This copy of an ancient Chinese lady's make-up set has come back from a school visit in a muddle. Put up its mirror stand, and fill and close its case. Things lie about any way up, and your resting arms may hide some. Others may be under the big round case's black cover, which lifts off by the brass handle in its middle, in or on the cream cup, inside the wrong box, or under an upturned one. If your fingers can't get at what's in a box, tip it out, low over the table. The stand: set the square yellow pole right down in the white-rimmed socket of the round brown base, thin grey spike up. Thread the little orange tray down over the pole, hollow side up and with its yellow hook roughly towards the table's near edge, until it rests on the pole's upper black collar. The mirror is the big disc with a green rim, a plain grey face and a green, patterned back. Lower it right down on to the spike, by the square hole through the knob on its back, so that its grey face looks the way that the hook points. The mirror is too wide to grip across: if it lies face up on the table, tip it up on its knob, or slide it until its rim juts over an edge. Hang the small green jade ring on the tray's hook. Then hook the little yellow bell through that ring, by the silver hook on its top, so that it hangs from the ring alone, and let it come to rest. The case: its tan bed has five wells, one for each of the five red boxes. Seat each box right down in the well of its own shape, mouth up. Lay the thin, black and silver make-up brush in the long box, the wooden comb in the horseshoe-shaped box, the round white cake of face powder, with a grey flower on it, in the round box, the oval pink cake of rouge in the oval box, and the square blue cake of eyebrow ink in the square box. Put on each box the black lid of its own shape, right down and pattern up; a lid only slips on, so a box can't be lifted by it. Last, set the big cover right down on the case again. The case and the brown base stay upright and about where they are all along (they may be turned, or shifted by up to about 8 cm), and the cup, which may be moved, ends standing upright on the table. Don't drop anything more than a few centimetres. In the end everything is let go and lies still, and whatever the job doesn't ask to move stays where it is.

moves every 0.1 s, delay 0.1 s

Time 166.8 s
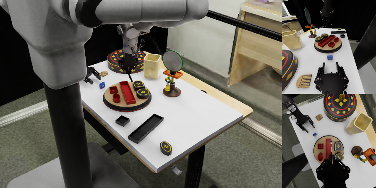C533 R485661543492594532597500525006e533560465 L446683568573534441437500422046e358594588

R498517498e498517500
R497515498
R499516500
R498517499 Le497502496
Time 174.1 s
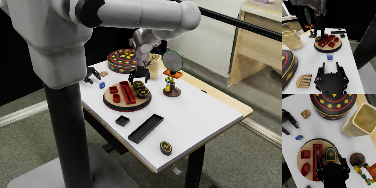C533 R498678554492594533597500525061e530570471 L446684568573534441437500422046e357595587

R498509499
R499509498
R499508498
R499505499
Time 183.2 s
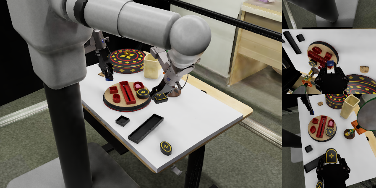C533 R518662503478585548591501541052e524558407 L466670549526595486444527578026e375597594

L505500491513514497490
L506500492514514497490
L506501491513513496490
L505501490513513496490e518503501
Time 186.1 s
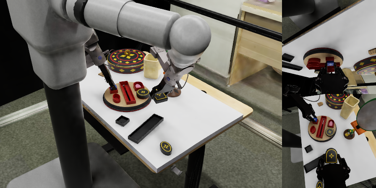C533 R518662503478585548591500542052e524558407 L470679545536593509476499597034e386602593

L500500498
L500500498
L499500498
L499491498
L499482498
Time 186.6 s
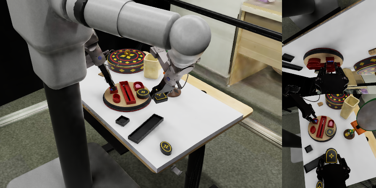C533 R518662503478585548591500542052e524558407 L469678545535593509476499597033e386602593

L501486499
L502494500
hold
hold
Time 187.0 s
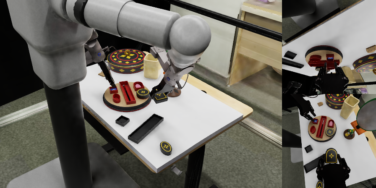C533 R518662503478585548591500542052e524558407 L469674545535593509476500597033e386601593

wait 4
L512500503500500497533
L525500507501500494533
L530500511502499492522
L530500510502499492506
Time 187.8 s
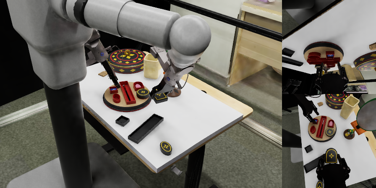C533 R518662503478585548591500542052e524558407 L477674547542590510476500597065e388602593

L529501509502499493500
L529500509502499493500
L526500508502500493500
L522501507502500494500
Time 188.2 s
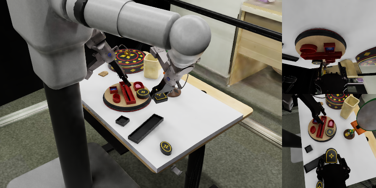C533 R518662503478585548591500542052e524558407 L489674551552585513476500597066e391603592

L512502504501500497500
L510501503500500498500
L512500503500500497500
L510500503501499497500
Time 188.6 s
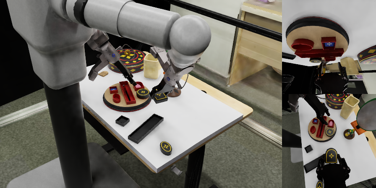C533 R518662503478585548591500542052e524558407 L494674552555582514476500597066e393603592

L508501502
L507501501500500498500
L507501502
L505501502
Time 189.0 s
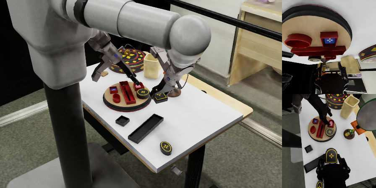C533 R518662503478585548591500542052e524558407 L497674553558581514475500597066e394604592

L505501502501500498500
L506500501
L505501501
L504501500
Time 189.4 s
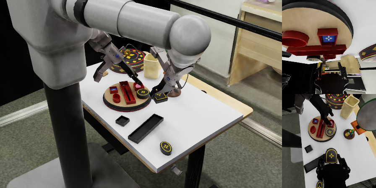C533 R518662503478585548591500542052e524558407 L499674554559579515475500597066e395604592

hold
hold
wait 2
L500506500
L500511500
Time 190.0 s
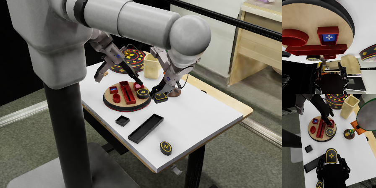C533 R518662503478585548591500542052e524558407 L500674554559579515476500597066e396604591

L499513500
L498508499
L498507499500500499500
L499507499
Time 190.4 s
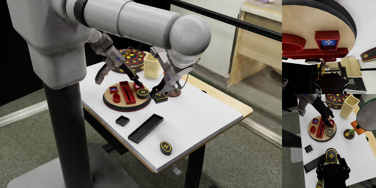C533 R518662503478585548591500542052e524558407 L500677554560578515476500597066e396605591

L497510499
L498509499
L499508499
L499506499
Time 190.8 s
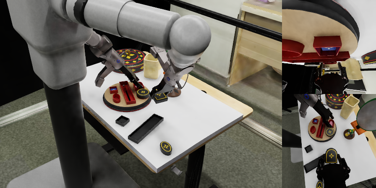C533 R518662503478585548591500542052e524558407 L500680554560579515476500597066e396605590

L499504499
L498502498
L499501499500500500460
L499501499500500500460
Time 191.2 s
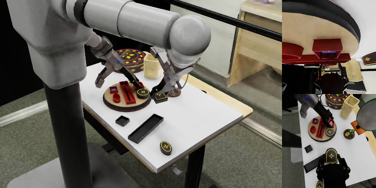C533 R518662503478585548591500542052e524558407 L500681554560579515476500597058e396605590

L499501499500499500460
L499501499500499500460
L499501499500500500460
hold
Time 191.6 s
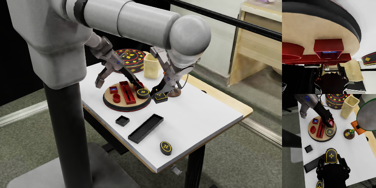C533 R518662503478585548591500542052e524558407 L500681554560578515475500597057e396605590

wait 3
L499499500
L499496500
L499494500
L499494500
L500486502497498501490
L500477504495495501490
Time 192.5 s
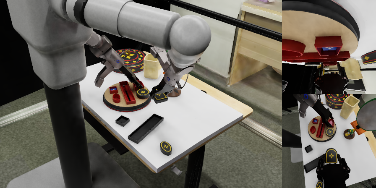C533 R518662503478585548591500542052e524558407 L499679554559580514474502597057e395605590

L502479508492490499490
L502487510489487499490
L499493512488485500490
L499493512488485500490
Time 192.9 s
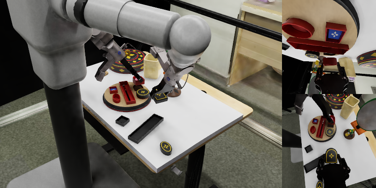C533 R518662503478585548591500542052e524558407 L499673557556582513458515589057e392604591

L498493511488485500490
L497493511488485500490
L496494511488485500490
L496494511488484500490
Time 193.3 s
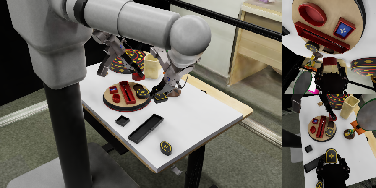C533 R518662503478585548591500542052e524558407 L498670561554584509440530574057e389605590

L496494510487484500490
L496494510487485499490
L495495511488485500490
L493496509488484500490
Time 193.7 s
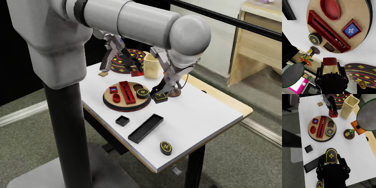C533 R518662503478585548591500542052e524558407 L496668565552585505425542551057e384605590

L492496507488484500490
L489498505488484500490
L489499506489484500490
L489499505489485500490
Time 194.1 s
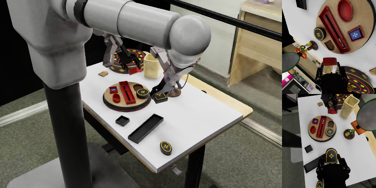C533 R518662503478585548591500542052e524558407 L493668568551586502416549524057e379605588

L490498505488485499490
L489498505488484499490
L487499504488484500490
L487500502488485500490
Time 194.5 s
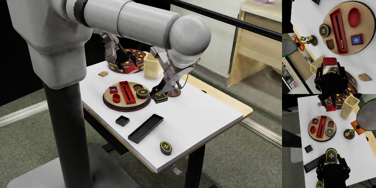C533 R518662503478585548591500542052e524558407 L488667569551586499414551495057e373605586

L485501502488484499490
L483502501488484499490
L482504499488485500490
L483504499489485500490
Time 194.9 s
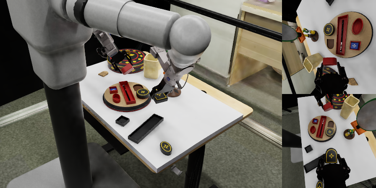C533 R518662503478585548591500542052e524558407 L482668570553585495419549467057e365605582

L483503500489484500490
L482503499488484499490e478501481
L481504498488485499490e477500479
L479505496487484499490
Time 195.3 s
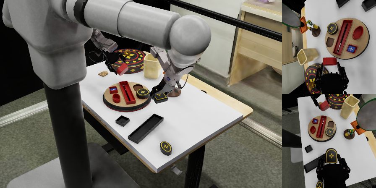C533 R518662503478585548591500542052e524558407 L475669570555583493430542442057e357605576

L478506495487484499490
L477507493487485499490
L477508493487485499490
L477508494487485499490
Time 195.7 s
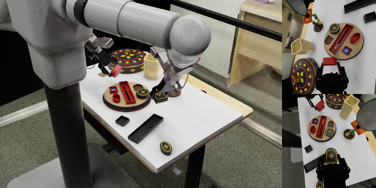C533 R518662503478585548591500542052e524558407 L467672568559580491446530421057e348603566

L476507494487485499490
L477507493487485499490
L478507493488486499490
L481506494490488499490
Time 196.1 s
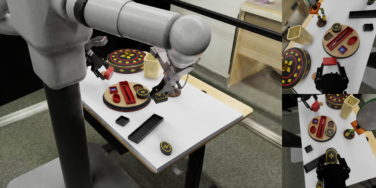C533 R518662503478585548591500542052e524558407 L458675565562578489465515407057e340601556

L484505495492491499490
L491503496496495499490
L492503498497496500490
L493502497495495499490
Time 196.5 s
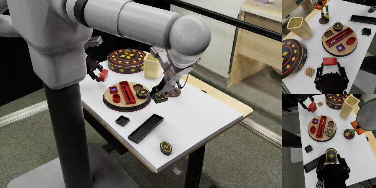C533 R518662503478585548591500542052e524558407 L453676564564576489474508404057e336599549

L493502498496495499490
L493503498497496500490
L494502498496496499490
L494502498496496499490
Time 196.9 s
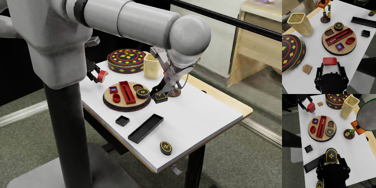C533 R518662503478585548591500542052e524558407 L451677563566575488480502402057e335598545

L493503499497496500490
L496501499
hold
hold
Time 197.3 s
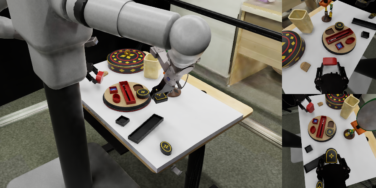C533 R518662503478585548591500542052e524558407 L449678562566575489483500401057e334597543

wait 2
L501502500498500492490
L501505500497500485490
L495512501497499485490
L496511500497499484490
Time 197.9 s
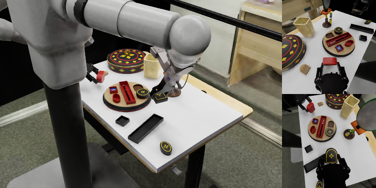C533 R518662503478585548591500542052e524558407 L451678562579560487483500401057e334597541

L496511500497500484490
L497511501497500484490
L499508501497500485490
L499507501497500486490
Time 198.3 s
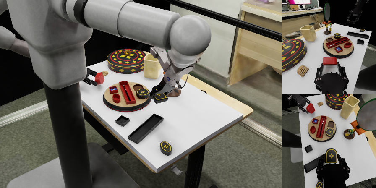C533 R518662503478585548591500542052e524558407 L450680562591538484483500401057e337601539

L500504501498499488490
L500504501498499490490
L501502500498500490490
L501503501498500490490
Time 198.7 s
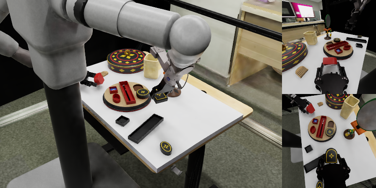C533 R518662503478585548591500542052e524558407 L449681562596522484484500401057e342607539

L501502500498500490490
L501502500498500490490
L501503500499500494490
L500500500500500500490
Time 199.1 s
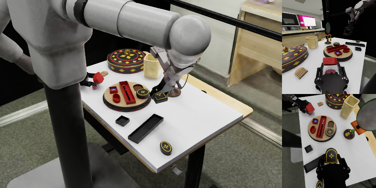C533 R518662503478585548591500542052e524558407 L449680562598508484484500401057e347611540

L500500500500500500490
L501504501
L501503500
L501500500
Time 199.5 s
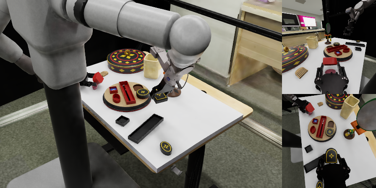C533 R518662503478585548591500542052e524558407 L449680562598509484484500401057e345610540

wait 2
L503488499503501506490
L504476499506503512490
L505475499510506508490
L507484497513508503490
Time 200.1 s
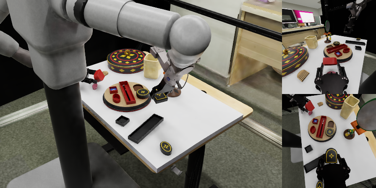C533 R518662503478585548591500542052e524558407 L451674562596521481479506402057e341605539

L510491498514508501490
L511492499514509500490
L512492499515510500490
L514492500516510500490
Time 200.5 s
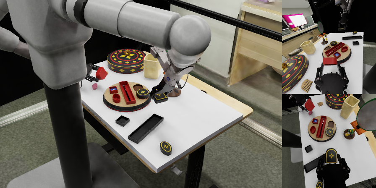C533 R518662503478585548591500542052e524558407 L454671560592527473466526409057e340604542

L514493500516510500490
L514494500516510499490
L514495500516510499490
L515494499516511500490
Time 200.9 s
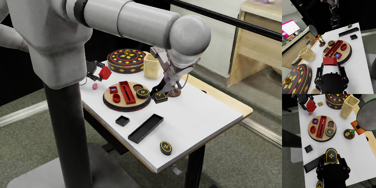C533 R518662503478585548591500542052e524558407 L459670559588534467454545424057e342606545

L515494499516511500490
L515494499517511499490
L514494499516511499490
L515494499516511500490
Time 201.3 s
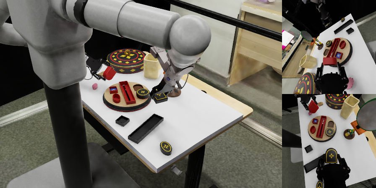C533 R518662503478585548591500542052e524558407 L465668558582543462443561445057e344607550

L514496499517511500490
L515496498517511499490
L515497498516511499490
L515497498516511500490
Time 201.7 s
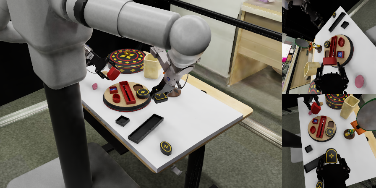C533 R518662503478585548591500542052e524558407 L470668557576552461436571471057e348609554

L514498499517511500490
L515497499517511499490
L515497498516511500490
L515497498516511500490
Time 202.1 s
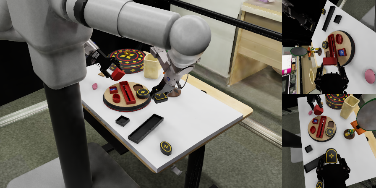C533 R518662503478585548591500542052e524558407 L475668557569562463433574499057e353611559

L515498498517511499490
L514498498516511499490
L514498497516511500490
L515499498517511500490
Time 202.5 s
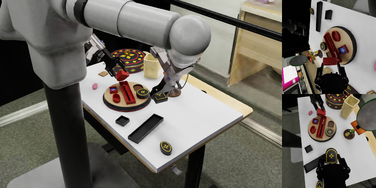C533 R518662503478585548591500542052e524558407 L480668556564571469435571528057e358613563

L515498497516511499490
L515498496516511499490
L515499497516512500490
L515498496516512500490
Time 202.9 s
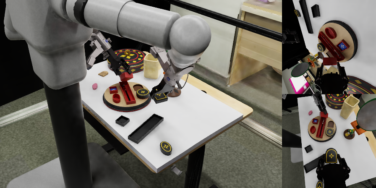C533 R518662503478585548591500542052e524558407 L486669555559577477442561554057e365615567

L516499498516511499490
L515499496516511499490
L514500497516511500490
L515499496516511500490
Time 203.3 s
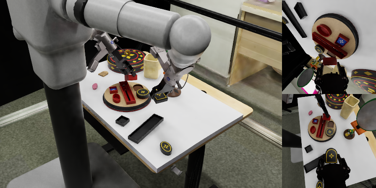C533 R518662503478585548591500542052e524558407 L491669555557581487452545575057e373616570

L515500497516511500490
L515501497516511500490
L514502498517511500490
L514502497516511500490
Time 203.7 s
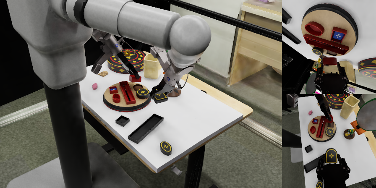C533 R518662503478585548591500542052e524558407 L497670554555583499465525591057e381617573

L509507497510508500490
L505509499505504500490
L502510501503501500490
L503507500502501500490
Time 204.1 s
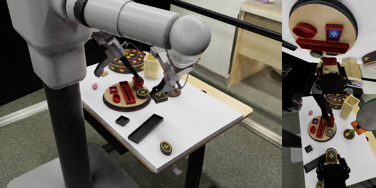C533 R518662503478585548591500542052e524558407 L499673554556583503472515595057e385617574

L502507499
L502506501502501500490
L502507501503501500490
L502505500
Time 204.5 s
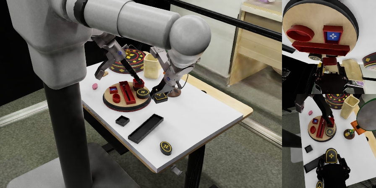C533 R518662503478585548591500542052e524558407 L500676553555583504474512596057e386617574

L501503500
hold
hold
hold
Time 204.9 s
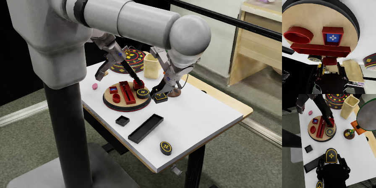C533 R518662503478585548591500542052e524558407 L500676553555583505474512596057e386617574

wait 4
L500502500
L500504500
L499505500
L499504500
L499505501
